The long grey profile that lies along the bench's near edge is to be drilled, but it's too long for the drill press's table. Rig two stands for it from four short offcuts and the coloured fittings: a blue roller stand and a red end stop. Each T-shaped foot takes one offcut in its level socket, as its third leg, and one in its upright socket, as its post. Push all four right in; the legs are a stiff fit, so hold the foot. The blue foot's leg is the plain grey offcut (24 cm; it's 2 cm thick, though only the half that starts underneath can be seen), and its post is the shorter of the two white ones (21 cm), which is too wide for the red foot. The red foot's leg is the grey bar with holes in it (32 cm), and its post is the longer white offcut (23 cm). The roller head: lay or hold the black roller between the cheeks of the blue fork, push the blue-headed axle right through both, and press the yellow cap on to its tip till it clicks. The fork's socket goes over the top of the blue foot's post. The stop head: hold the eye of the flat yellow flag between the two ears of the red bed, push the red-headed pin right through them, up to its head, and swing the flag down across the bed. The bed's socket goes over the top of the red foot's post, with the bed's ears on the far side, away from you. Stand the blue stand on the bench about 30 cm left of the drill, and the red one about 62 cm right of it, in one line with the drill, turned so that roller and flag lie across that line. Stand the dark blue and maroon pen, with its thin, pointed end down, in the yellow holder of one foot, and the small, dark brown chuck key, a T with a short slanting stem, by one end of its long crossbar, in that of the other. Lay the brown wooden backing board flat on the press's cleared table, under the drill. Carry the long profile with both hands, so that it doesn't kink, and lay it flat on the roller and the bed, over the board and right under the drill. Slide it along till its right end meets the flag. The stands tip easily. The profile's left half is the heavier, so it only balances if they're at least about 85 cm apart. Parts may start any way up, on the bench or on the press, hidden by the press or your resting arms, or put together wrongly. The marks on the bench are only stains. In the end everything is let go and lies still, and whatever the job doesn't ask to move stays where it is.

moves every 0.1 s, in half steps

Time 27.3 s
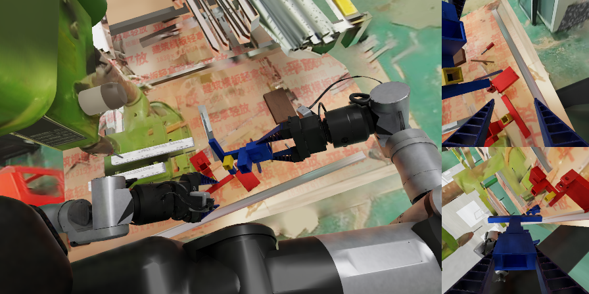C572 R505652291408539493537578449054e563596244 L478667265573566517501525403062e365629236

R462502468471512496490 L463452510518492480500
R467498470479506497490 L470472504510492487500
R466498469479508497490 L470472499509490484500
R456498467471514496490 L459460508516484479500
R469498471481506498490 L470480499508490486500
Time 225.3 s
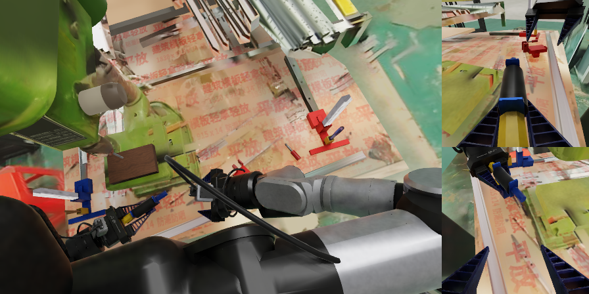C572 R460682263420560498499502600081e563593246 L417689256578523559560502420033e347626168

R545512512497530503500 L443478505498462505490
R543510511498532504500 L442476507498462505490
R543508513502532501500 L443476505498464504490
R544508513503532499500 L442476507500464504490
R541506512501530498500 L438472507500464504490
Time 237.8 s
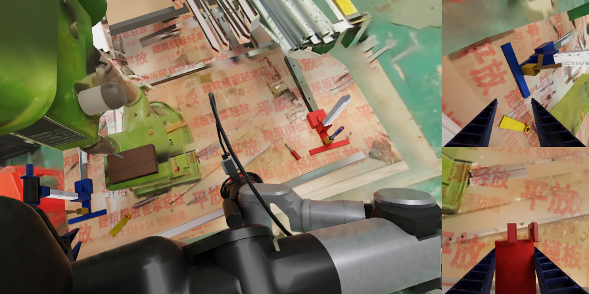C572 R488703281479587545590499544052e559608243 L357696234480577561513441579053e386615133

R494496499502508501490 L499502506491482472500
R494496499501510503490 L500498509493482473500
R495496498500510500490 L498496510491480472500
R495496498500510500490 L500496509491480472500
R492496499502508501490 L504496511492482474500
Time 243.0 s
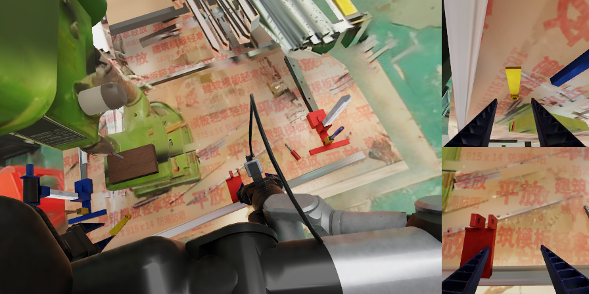C572 R504697281477582552593501538081e565590238 L380701237527592529428500569053e377636153

R570510525506490501500e507452490
R573510524506492501500
R572510526506490501464
R573512524506490501464
R574510526506490501478
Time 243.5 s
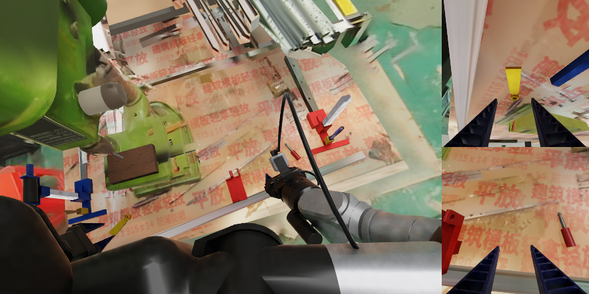C572 R520700287470578555588502547048e566583232 L380701237527592529428500569053e377636153

R574510525506492501500
R575510527507492499500
R572508526506494501500
R548504519
R540502518504498500500
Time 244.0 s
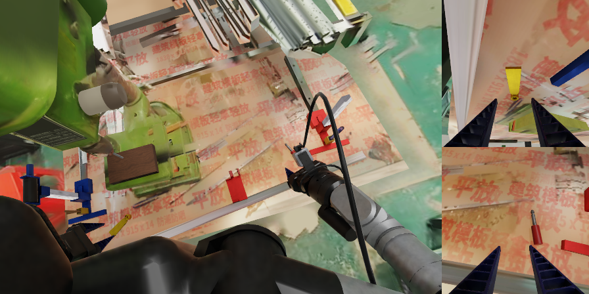C572 R535702292466575556586501552046e564593214 L380701237527592529428500569053e377636153

R532502517504494500500
R534502517504498502500
R527502514
R522502510502498501500
R516500507
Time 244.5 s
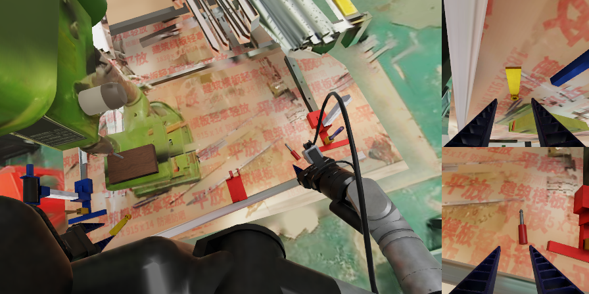C572 R541702295462574556583500556046e561600210 L380701237527592529428500569053e377636153

R516500507502500501500
R514502508504498502500
R515502507
R515500507
R507500503
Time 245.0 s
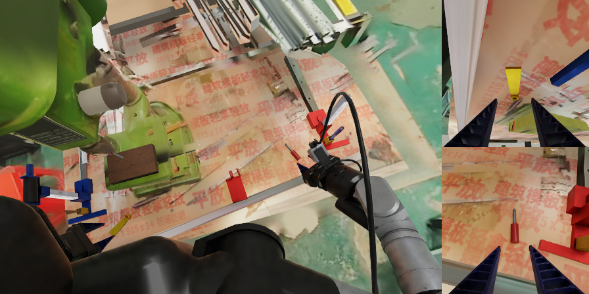C572 R545703297461573557582500557046e560603210 L380701237527592529428500569053e377636153

hold
hold
hold
R491514511 L506518505
R483526519 L511530509
R483526519 L512532508501500498500
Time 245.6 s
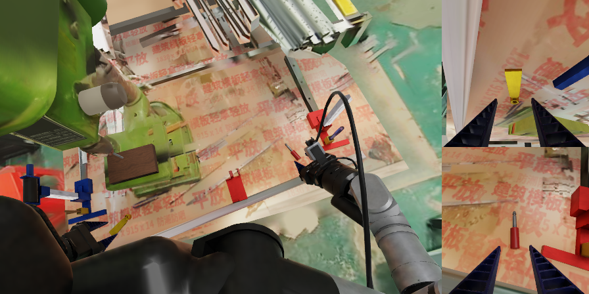C572 R543705299461572557583500556046e560606212 L381704238527592529428500569053e378637153

R490518513 L506522505
R493514510 L505520504
R494514508 L505518504
R494514508 L505516502
R495512506 L504514502
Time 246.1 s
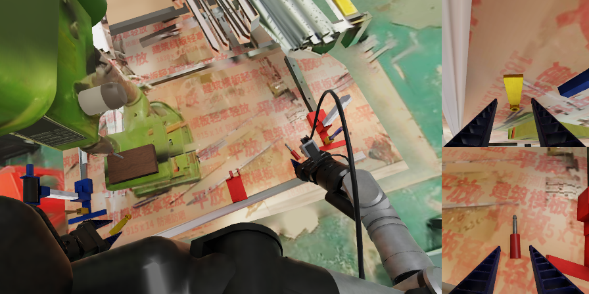C572 R541709302461572557582500557046e559609216 L383709240528591530428500569053e379638155

R496510505 L503512503
R496510505 L501512503e491498500
R498510505 L502510501e489498500
R499506502 L501508498
R499506502 L503506499
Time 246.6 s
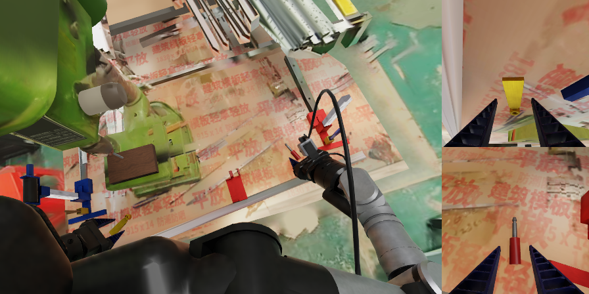C572 R540711303461572557583500557046e559610217 L383711241528591530428500569053e379638155

R497506501 L500508500
R497504501 L500506500
hold
hold
hold
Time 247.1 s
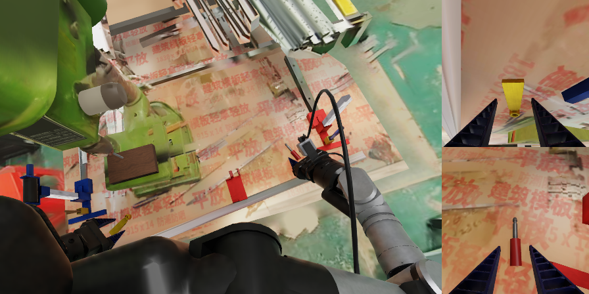C572 R540711304461572557583500556046e559611217 L383712241528591530428500569053e379638156

R500502500500500500460 L500502500500500500460
R500502500500500500460 L500500500500500500460
R501500498500500500469 L500500500500500500461
R501500498500500500485 L500500500500500500478
R501500498500500500485 L498500499500500500478
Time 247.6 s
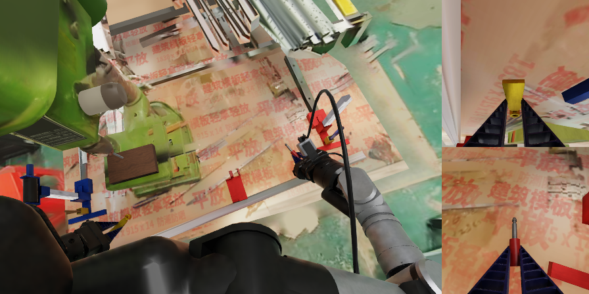C572 R540711304461572557583500556016e559611217 L383712241528591530428500569022e379638155

R501500498500500500485 L498500499500500500478
R499492497500498500490 L502474501505504502490
R497482497500496500490 L505448502508508506490
R496476500500494500490 L511458505517514512490
R494478499 L514480508526518516490
R494478499499496502490 L521492503526520516490
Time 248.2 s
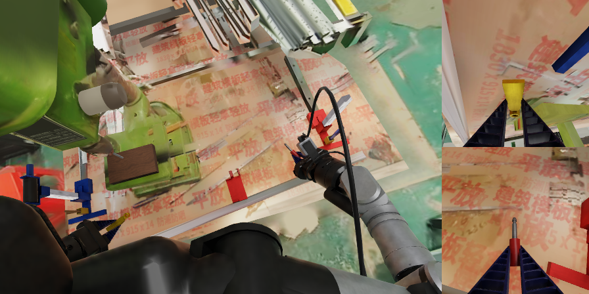C572 R539707303459573555581500559016e560607217 L386704243523588541437482576022e381634150

R494478499501494503490 L520492505526520516490
R492486499502490501490 L521490507526520516490
R489494495500488500490 L522492505526520516490
R486496496499488502490 L522492505526522516490
R487496499501488503490 L521494503526520516490
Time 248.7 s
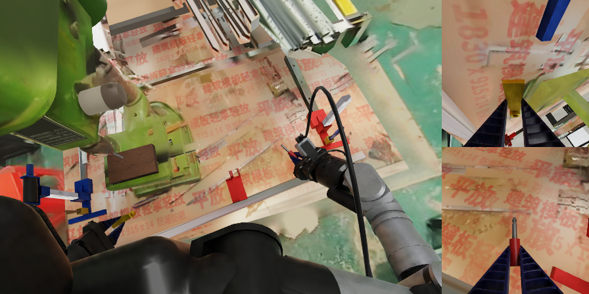C572 R536705302453572551574501567016e560606218 L390701247519579559458453577022e384628142

R489496500502488501490 L519494502526520516490
R489496500502490501490 L520496500524520515490
R487496499502488501490 L518496504524520515490
R488496497499488502490 L521496503524520515490
R487496499499488502490 L521496503525520518490
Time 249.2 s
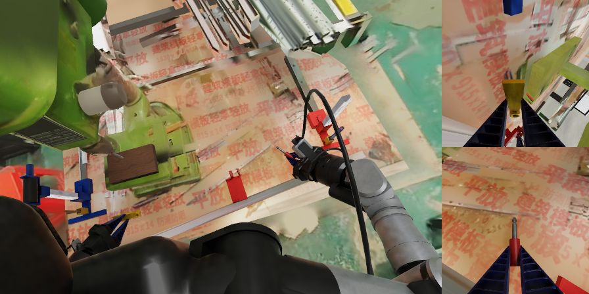C572 R533704301447571546566501575016e560608219 L395699249520565573481429568022e377622140

R487496499502488501490 L522496505526520516490
R486498496501488503490 L521494507526522516490
R487498494499488502490 L519494506525522518490
R486498496499488502490 L522494505526522516490
R486498496500486500490 L522494505526522516490
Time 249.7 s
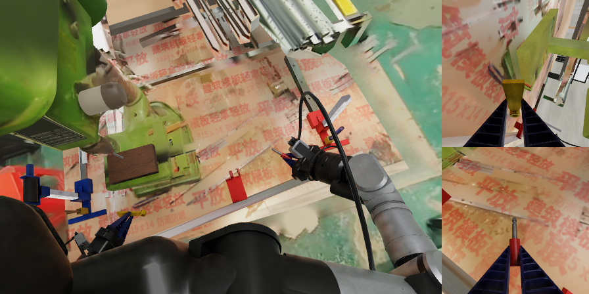C572 R529704300441570540557501582016e560608222 L400696252526549583505413549022e361620145

R486498496500488500490 L521496507525522518490
R487498494501488503490 L521494507525522518490
R487498494501486503490 L518494508525522518490
R488498497499488502490 L518494508528522517490
R486496496500488500490 L518494508528522517490
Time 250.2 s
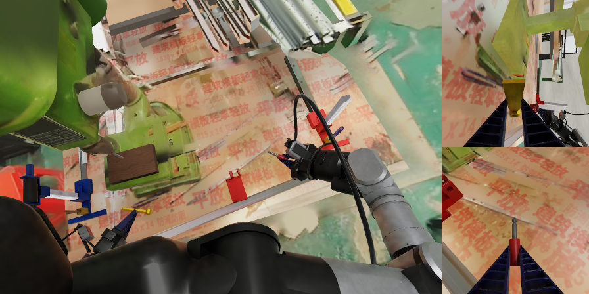C572 R526703299437569534548501588016e560609224 L405694254536534587525407525022e351622155

R487498494500488500490 L519496506525522518490
R485498493499486502490 L518494508525520518490
R486498496499486502490 L518494508527520519490
R488498497502488501490 L523494508528522517490
R487498494502488501490 L525496509526522516490
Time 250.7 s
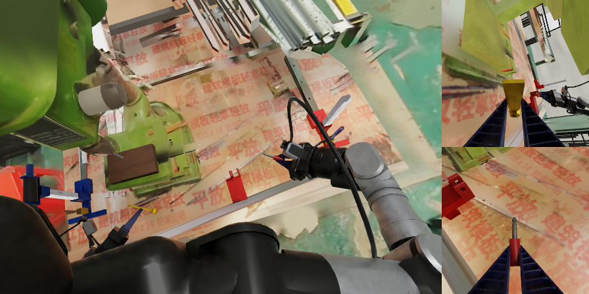C572 R522702297432569526537501593016e560610228 L412692256550517585544410492022e349627164

R488498492499486502490 L532496508526522516490
R487498494500486500490 L539494506526522516490
R488498497500488500490 L546496505527524514490
R485498493499488502490 L550496505527524514490
R488498497500488500490 L557498504527524514490
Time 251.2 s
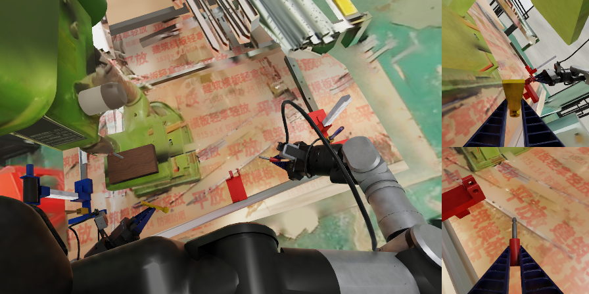C572 R519702296429568518526501596016e560610231 L424690257566505575550423461022e350632174

R489500495500486500490 L562496504525524513490
R487498494499486502490 L566496503525526513490
R487498494499488502490 L566496503525526513490
R489498495502486501490 L569498502525526513490
R489498495502486501490 L567498502525526513490
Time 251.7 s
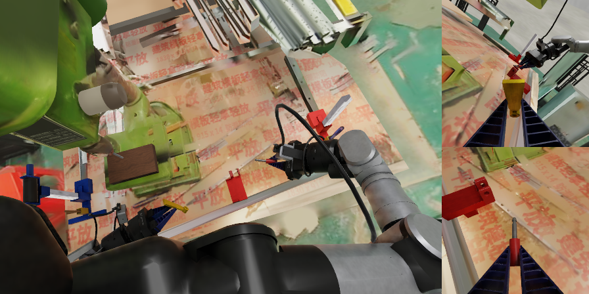C572 R516701294427567511515501599016e559611234 L440689257581500559547439436022e353638184

R489498495500488500490 L568496504527524514490
R487498494500488500490 L568498504527524514490
R487498494500486500490 L567496506526524516490
R487498494499486502490 L563494511527520519490
R489498495499488502490 L561490516529516519490
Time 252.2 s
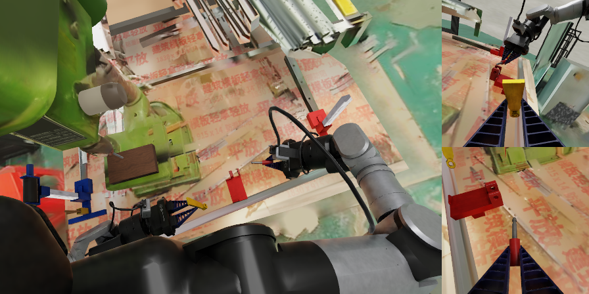C572 R512700293425566501503501600016e558612239 L459688259592501539537467413022e358641198

R489500495500488500490 L560486518529514519490
R487498494500486500490 L555484525528510521490
R487498494502486501490 L551482527530508522490e506496544
R489498495502488501490 L548480530529504524490
R489498495499488502490 L545480531529502524490
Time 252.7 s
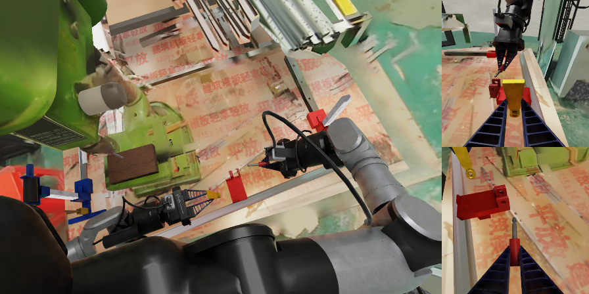C572 R509700292425566493491500600016e557612242 L473686266593513534535499406022e360641208

R487498494499486502490 L543476530529500524490
R488498497500486500490 L543478532529500524490
R487498494500488500490 L543478530529500524490
R489498495500488500490 L540480529527500523490
R494498495500492500490e501488518 L526484516518502513490
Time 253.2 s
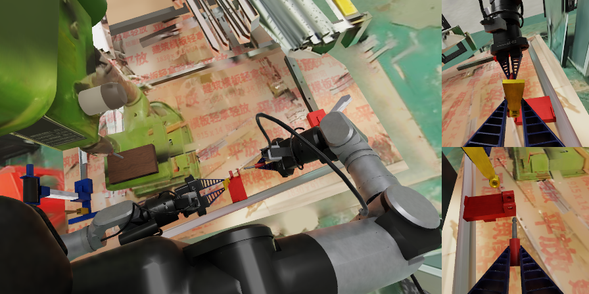C572 R506699290425565485481500598016e556613246 L483681274589523539532530410022e364640218

R495498498500494500490e501486518 L520488513515502511490
R495500496500492500490 L519492517514500513490
R492498499499494502490 L524486515515500511490
R495500498500496500490 L518492513513500510490
L511494505506500505490
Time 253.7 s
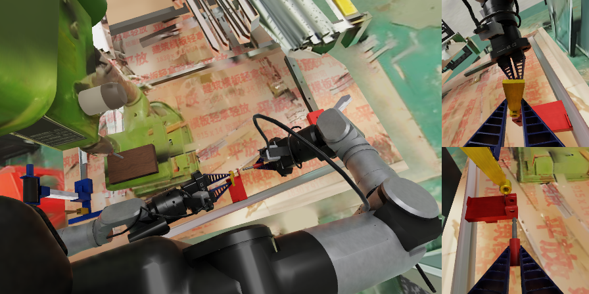C572 R505699290426565482476500597016e556612249 L487680278586527542528543414022e368639224

R496500498500496500490 L506498505505500504490
R496500498500494500490e500490515 L508504506505500504490
R496498498e500488515 L508504506505500504490
R501500498500496500490 L504508506505500504490
R496500498 L506506507506500505490
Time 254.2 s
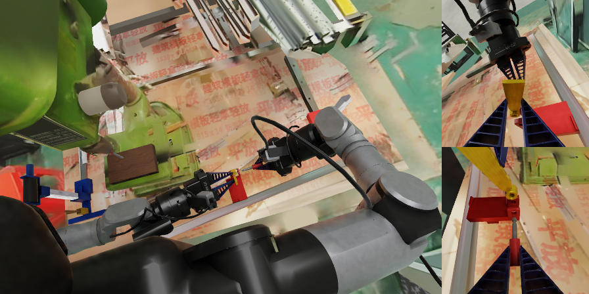C572 R504699290427565479472499596016e556611251 L489681279585529543526548416022e370639225

R496500498500496500490 L506506507505500504490
R497500497 L505506504503500503490
L501504503
hold
hold
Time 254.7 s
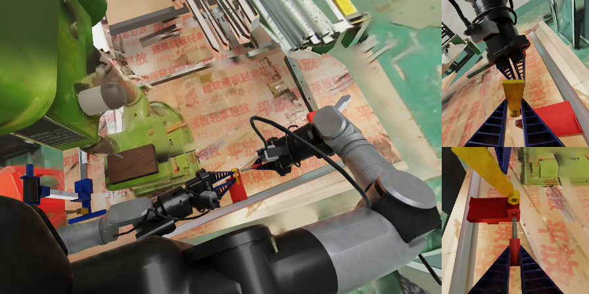C572 R504699290427565478471499596016e555611251 L490682280585530544525550417022e371639226

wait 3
L500502500
L502504501501498498490
L502512501
L500520500
L497520501
L497518501
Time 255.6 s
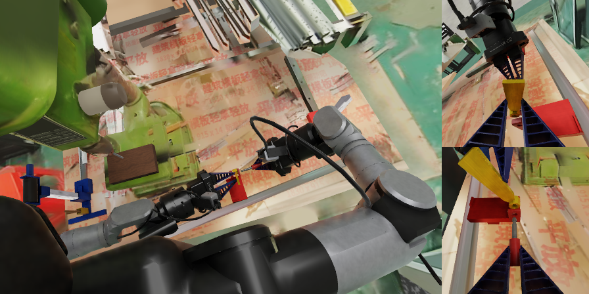C572 R504699289427565478471499596016e555611251 L490685280585529544526550418022e373641223

L497514501
L499508502
L500506500
L500508500
L497512501
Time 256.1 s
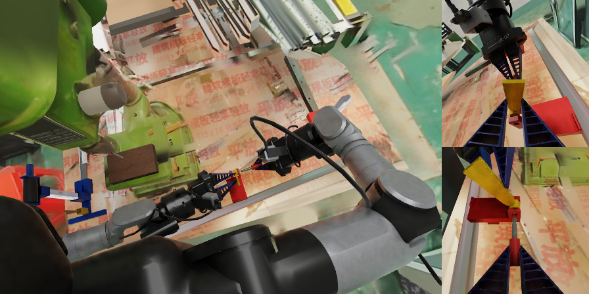C572 R504699289427565478471499596016e555611251 L490687280585529544526550418022e374642221

L497512501
L499508502
hold
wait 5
R499500502 L499500497
R499500502501502498490
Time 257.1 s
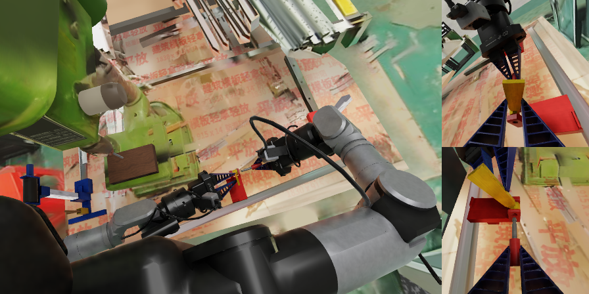C572 R504699289427565478471499596016e555611251 L490688280585529545526550418022e375643220

hold
hold
hold
hold
R496498500
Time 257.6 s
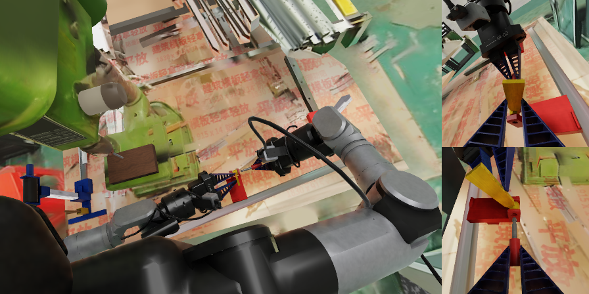C572 R503699289427565479472500596016e556610251 L490688280585529545527550418022e375643220

R489498500
R486500496
R485500495
R489500495
R489500495
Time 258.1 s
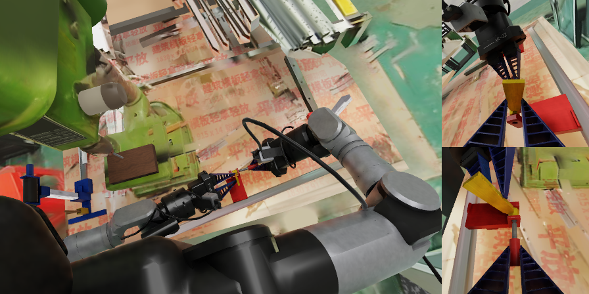C572 R500699289427565479472499596016e556610250 L490688280585529545527550418022e375643220

R487502494
R489502495
R489500495e502494505
R487500494e502492505
R489502495
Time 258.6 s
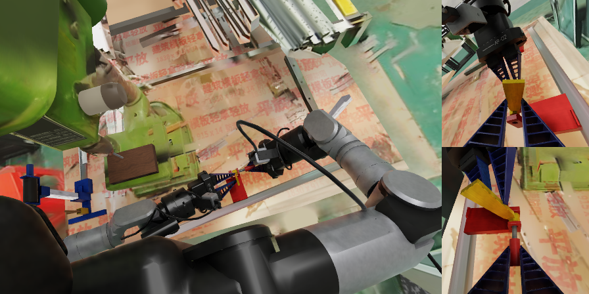C572 R498699288427566479472499596016e557609250 L490688280585529545527550418022e375643220

R487502494
R485500493
R489500495
R489502495
R487502494
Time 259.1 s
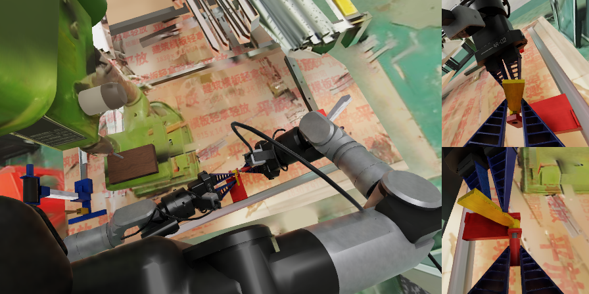C572 R495699287427565479472499596016e557609250 L490688280585529545527550418022e375643220

R489500495
R489500495
R485502493
R487502494
R494502495
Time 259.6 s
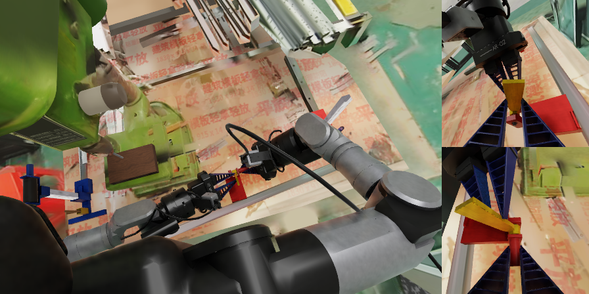C572 R493699287428566479472499596016e557609250 L489689280584529545527550418022e375643220

R495500496
R495500496
R495500496
R495500496
R495500496
R495500496
R495500496
R497500497 L501498498500500500517
R497500497 L501498498500500500517
R497500497 L501500498500500500514
L497504501
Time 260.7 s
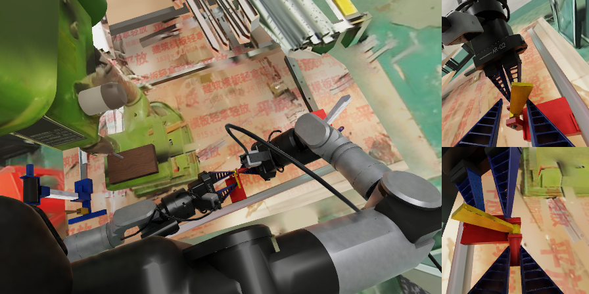C572 R492699286427566479472499596016e557609250 L490688279585529545527550418037e375643220

L497504501
L497504503
L497504503
L499506497514508504500
L501510494529514509500
L498514495531514509500
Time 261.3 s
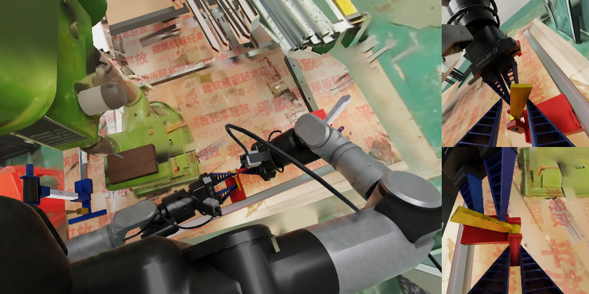C572 R492699286427565479472499596016e557609250 L491688278587526542518562424038e376645217

L499514493532514508500
L498514495532514508500
L495518496530514507500
L491516496532512506500
L487516494531510503500
